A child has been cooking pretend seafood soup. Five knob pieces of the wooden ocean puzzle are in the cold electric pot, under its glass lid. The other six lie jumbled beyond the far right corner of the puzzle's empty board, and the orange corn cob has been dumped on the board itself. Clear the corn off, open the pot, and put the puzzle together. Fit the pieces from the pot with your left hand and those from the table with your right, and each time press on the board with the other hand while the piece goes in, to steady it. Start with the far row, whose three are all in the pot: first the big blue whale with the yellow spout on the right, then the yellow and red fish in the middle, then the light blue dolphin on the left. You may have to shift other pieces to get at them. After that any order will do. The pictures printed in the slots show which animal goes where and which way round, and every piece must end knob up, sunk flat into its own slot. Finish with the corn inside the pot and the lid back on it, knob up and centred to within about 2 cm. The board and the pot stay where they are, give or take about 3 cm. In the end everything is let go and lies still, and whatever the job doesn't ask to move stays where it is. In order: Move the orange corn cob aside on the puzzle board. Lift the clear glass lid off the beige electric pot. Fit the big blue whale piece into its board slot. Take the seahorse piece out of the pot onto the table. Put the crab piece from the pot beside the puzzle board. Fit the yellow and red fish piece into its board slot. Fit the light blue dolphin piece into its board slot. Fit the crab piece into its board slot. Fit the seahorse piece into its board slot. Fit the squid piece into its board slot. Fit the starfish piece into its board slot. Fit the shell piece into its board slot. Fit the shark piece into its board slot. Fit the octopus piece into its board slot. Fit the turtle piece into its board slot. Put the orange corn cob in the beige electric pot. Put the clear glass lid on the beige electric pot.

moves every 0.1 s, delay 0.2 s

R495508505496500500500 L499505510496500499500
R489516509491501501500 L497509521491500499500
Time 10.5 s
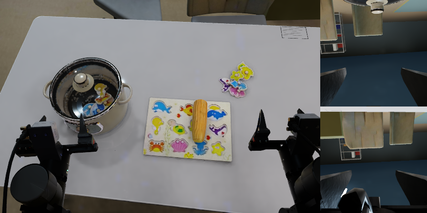C563 R562635315499515599400496500084 L437633315494511599400495494084

R480529518483502501500 L496511541486500498495
R475537525478503502500 L495511557483500497495
R472536530478505502500 L494515565480499496494
R470535532479506503500 L493520565477499496500
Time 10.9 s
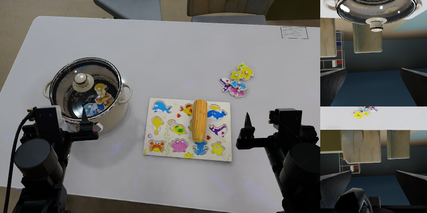C563 R554650320498541591400496500084 L435642328493536593400496494080

R468539532477506503500 L493528562474499496494
R468543530475505503500 L493534558471499496495
R468547527473505502495 L494536548473498497495
R467550524472505501495 L495537539476498497500
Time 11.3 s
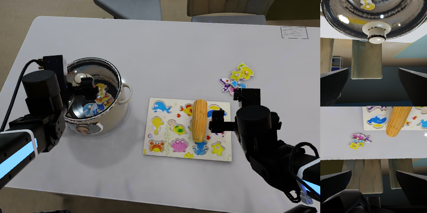C563 R543664330502565576400495506084 L432647352494559580400499493074

R467550521472504500500 L497532519484499498500
R470550519472504500500 L499524505491499499500
R479545511478503500500 L500514500496500499500
R487541503484502500500 L500508501
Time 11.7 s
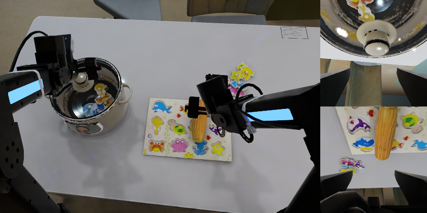C563 R529684343505589546401498514080 L430658365495577563400500492071

R496529499491501499500 L500505500
R499519499496501499500 L500505500
R500509499 L500505500
R500505500 L500505500
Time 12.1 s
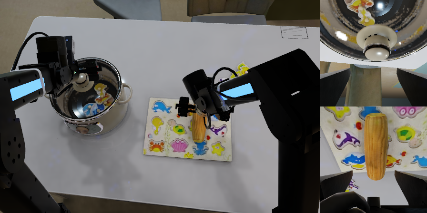C563 R526695344505594533401500515080 L430659365495578563400500492071

R500503500 L499504500
R500503500 L499502500
R500503500
R501502499
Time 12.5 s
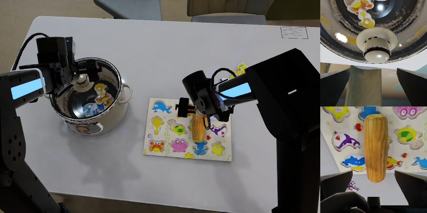C563 R525696344506594533401500516080 L430660365495579562400501492071

hold
hold
R500509499 L499506499
R499517499500499500500 L497513499
R497525499 L496519498
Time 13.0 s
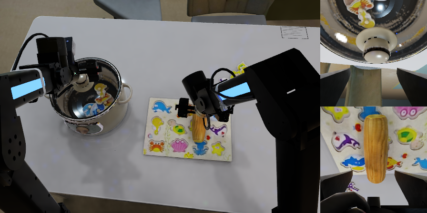C563 R525696344506594533401500516080 L430661365495578562400501492071

R496528500501498500500 L496519498
R497523500 L498514499
R497514501 L499509500
R498505502501499501477 L500504501501500501477
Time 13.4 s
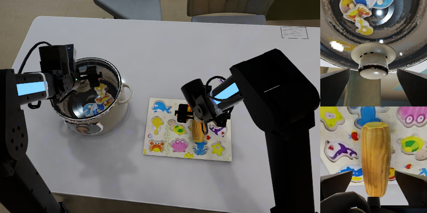C563 R525707343506594532401501515080 L429668364495579561400501491071

R499501501501499501477 L500502500500500501477
R499500501500499500487 L500501500500500501487
hold
hold
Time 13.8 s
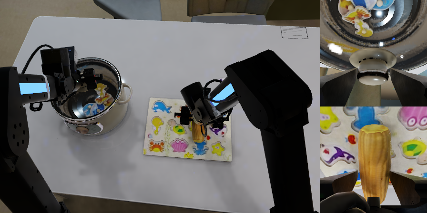C563 R525708343506594534401500515057 L429669364495578562400501491049

R500501498
hold
R500501499500500500477 L500500499499500500477
R500501499500500500477 L500500500500500500477
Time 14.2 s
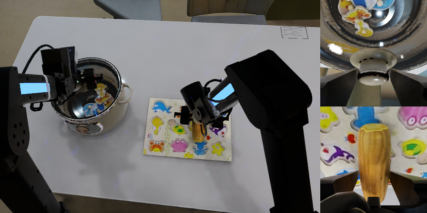C563 R524708344506594534401501515057 L429669364495578562400501491048

R500500499500500500486 L499500499499500500483
R500500499500500500487 L499500500500500500483
R500500499500500500488 L500500499500500500483
R500500499500500500488 L500500500
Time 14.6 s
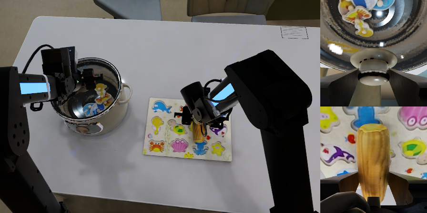C563 R524708344505594534401501515047 L429669364495578562400501491043

hold
hold
R500495499 L500496500
R500491499 L500492500
R500481501 L500483499
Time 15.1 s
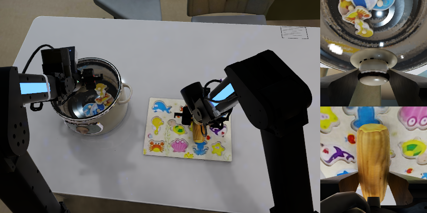C563 R525708343506594533401501514047 L429669364495578562400501491043

R499473503 L499475500
R499476503 L498475502
R499483502 L498475508504500501490
R500491501 L499479511505500501490
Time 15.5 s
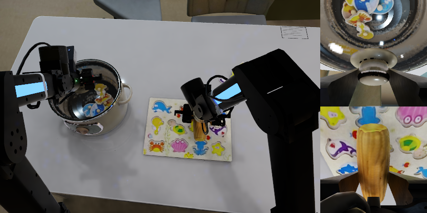C563 R524701343505594533401501514047 L429666361496582558400501491043

R499495502 L500483511506500500490
R499497503 L500486510506500500490
R499497504 L500486510506500500490
R499497504 L499486510506500500490
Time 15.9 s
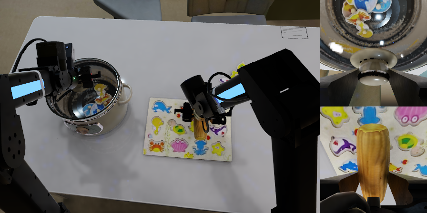C563 R525699342506594532401501514047 L429664361495582557400500491043

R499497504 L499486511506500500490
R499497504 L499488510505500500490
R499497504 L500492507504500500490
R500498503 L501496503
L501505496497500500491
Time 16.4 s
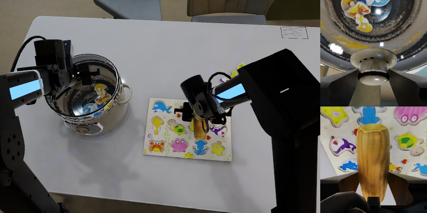C563 R524699343505594533401501514047 L429659365495577563400500491035

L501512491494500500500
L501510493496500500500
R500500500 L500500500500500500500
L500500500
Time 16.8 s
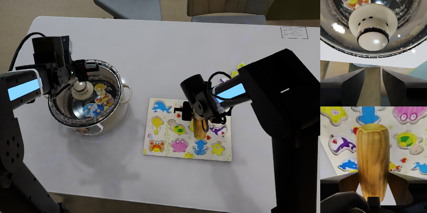C563 R524699343505594533401501514047 L429659365495577563400500491026

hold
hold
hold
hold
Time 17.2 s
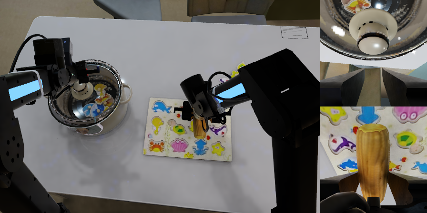C563 R524698343505594534401501514047 L429660365495578563400500491026

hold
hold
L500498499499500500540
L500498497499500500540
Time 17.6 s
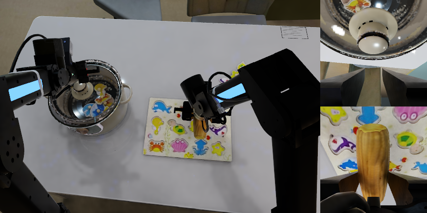C563 R524699343506594534401501514047 L429660365495577563400500491026

L501498493499500500530
L501499489499500500511
L502502486
L502505484498500500500
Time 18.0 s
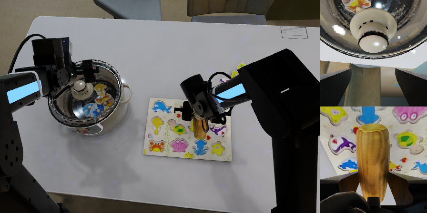C563 R524699343506594534401501514047 L429659363495577563400500491068

L502508487
L502510491
L502514495
L501516499
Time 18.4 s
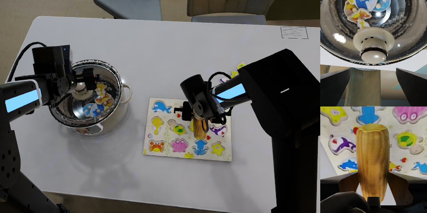C563 R524699343506594534401501514047 L430662357495579561400500491069

L500516500
L500514500
L500508501500500500479
L500504501500500500479
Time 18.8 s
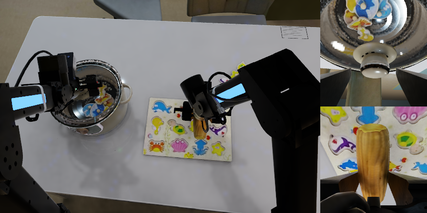C563 R524699343506594534401501514047 L430667357495578562400500492069

L500501501500500500488
hold
hold
hold
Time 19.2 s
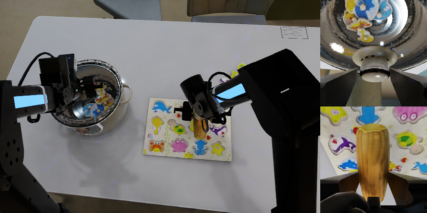C563 R524699343506594534401501514047 L430668357495578562400500492049

hold
L500501499499500500476
L500501499500500500476
L501501499500500500482
L501501500500500500482
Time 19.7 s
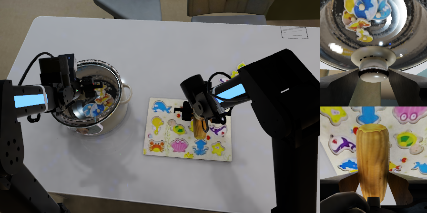C563 R524699343506594534401501514047 L430668357495578562400500492043

L501501499499500500482
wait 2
L501497499
L500492499
L500484499
L500475501
L499473505503500500490
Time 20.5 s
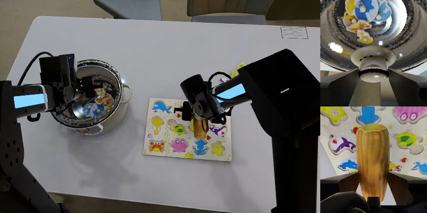C563 R524699343506594534401501514047 L430668356495580560400500491043

L498473511506500500490
L497479511507500501490
L497484510506500501490
L497486510506500501490
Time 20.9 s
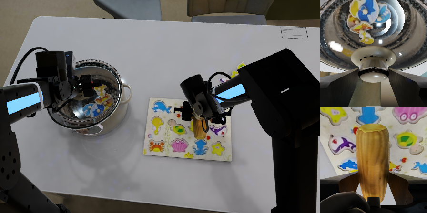C563 R524699343506594534401501514047 L431663354495582557400501491043

L497486510506500501490
L497486511506500501490
L497486511506500501490
L498487510505500501490
L499491507504500501490
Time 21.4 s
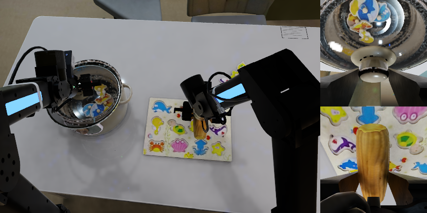C563 R524699343506594534401501514047 L430662354495581558400500491043

L499496503
hold
hold
hold
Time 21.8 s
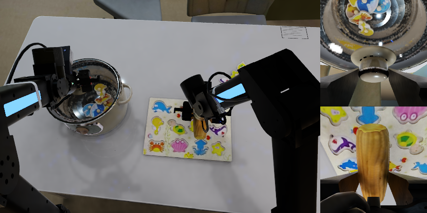C563 R524699343506594534401501514047 L430660357495579561400500491043

R495501493498492499490 L508494505
R490501487496485499490 L516489509500501501490
R479503473494470498490 L533478518500502501490
R472504462492458498490 L544472523500503501490
R467505455493451499490 L551478528499503501490
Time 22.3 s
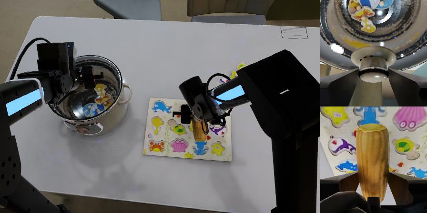C563 R521699338502595531400503497047 L436655360494579562400498493043

R467503456494449500490 L553490528497503501490
R466503456497448502490 L552505527496501501490
R466503456499448504490 L551512528497501501490
R466503456501448505490 L552515530498501501490
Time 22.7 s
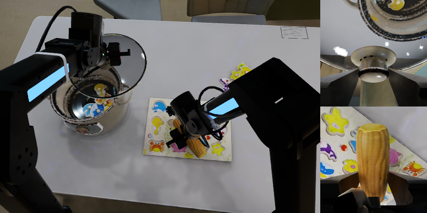C563 R510700322487597519421502439047 L457648373498578563400497500043

R465502457503448507490 L552514531498502501490
R470507464503457508490 L550515531498502502490
R476512471503466508490 L546518530498502502490
R486514483502480505490 L527534526498502502490
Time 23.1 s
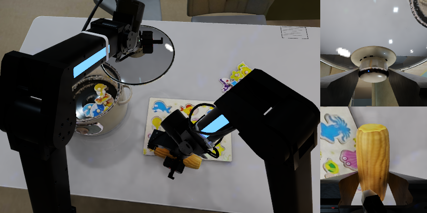C563 R498702306472596509471500404047 L480652386502578562400498506043

R492512492500490503490 L509549522498502501490
R495510497499497502490 L492562521498502501490
R496509498499498502490 L487565522499503500490
R496507498499499502490 L487562523501504499490
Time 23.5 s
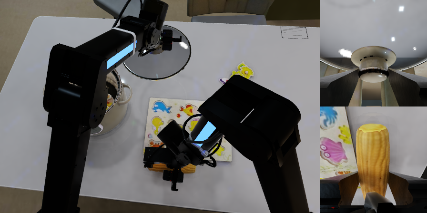C563 R496707302469595506486502401047 L488665395505580560401498510043

R497506498498499502490 L490560523502505498490
R497505498498499502490 L495552518502504499490
R497504498498499502490 L498546512501503499490
R497502498498499502524 L501530506
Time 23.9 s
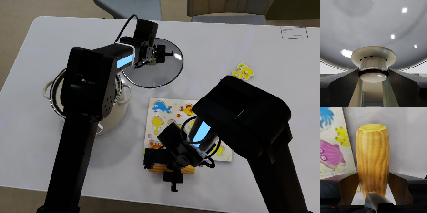C563 R495710302469595506487502401047 L482693403509580560401500515043

R498502497498499502524 L502519503
R499502497498499502516 L501511502
R499501497 L501510503
R499493496 L500511501
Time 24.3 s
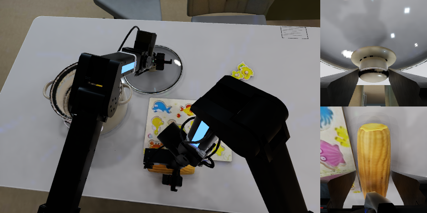C563 R495710303468595507486502401069 L482701404510579560401501516043

R499486495 L500511499
R499476496 L500510499
R500471495 L500509499
R501474494 L500509498499500500522
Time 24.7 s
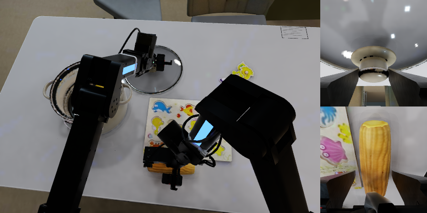C563 R495707303467594506487502401069 L482703405510579561401500516043

R502480494 L500509497499500500522
R502490494 L499510495498500500517
R501497495 L497517489494500501500
R500500496 L497507488494500502500
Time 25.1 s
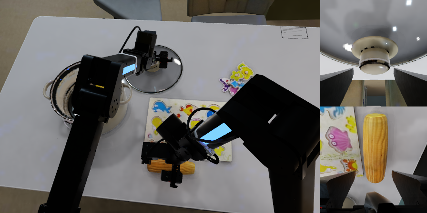C563 R494697303467594506488502401069 L483700408511576564401501517063

R500499497 L496497487494500502500
R500499497 L497487490495500501500
R499500497 L498481493496500501500
R499500497 L497494492496500501500
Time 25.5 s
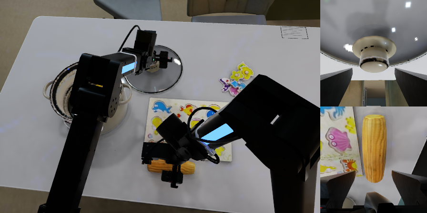C563 R495697303467594506488502401069 L483696407511576563401500517064

R500500498 L497508490495500501500
L497515490495500501500
L498514491495500501500
L498513491495500501500
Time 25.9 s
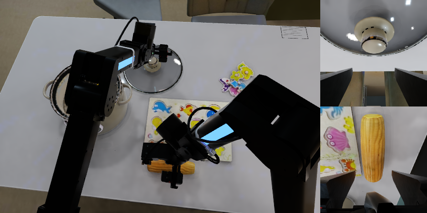C563 R495697302467594504488500401069 L482691407511576564401501516064

L498513491495500501500
L498511493496500501500
L499508495
L499505497
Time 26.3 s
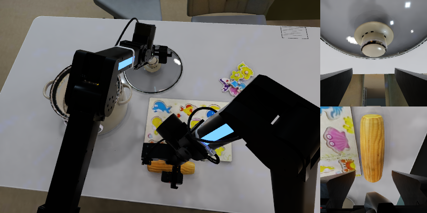C563 R495697302467594504488500401069 L482693405510578562401500516064

L500502499
hold
hold
hold
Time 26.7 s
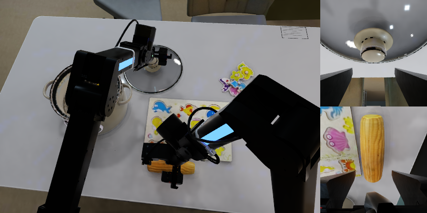C563 R495697302467594504488500401069 L482694405510579560401500516064

hold
R503496501501501499500 L498493499
R507492501 L496485498
R525495506502507496485 L480470490500498499475
R542501509503512494485 L466456485502497497475
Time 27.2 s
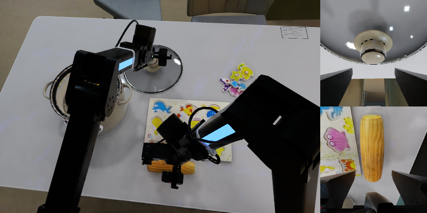C563 R495695302467594505487501401069 L481694403510580559401500516064

R555508512504516492474 L453452482502496497460
R558510515506517493482 L449454479502496497470
R560511517508517494474 L454465466493497496471
R560511517508517494481 L458473458486498496484
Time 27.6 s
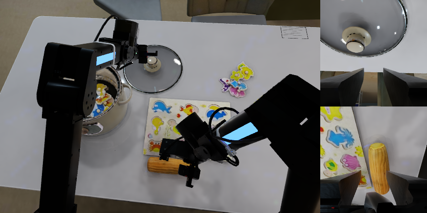C563 R512697304475596511472504404043 L468681396509580559401503511023

R558511518509516494477 L463484444476500496500
R556511517509515495486 L465492435469501497500
R540515513507510496487 L467507435464501497500
R524518510506506497494 L467516439463502497500
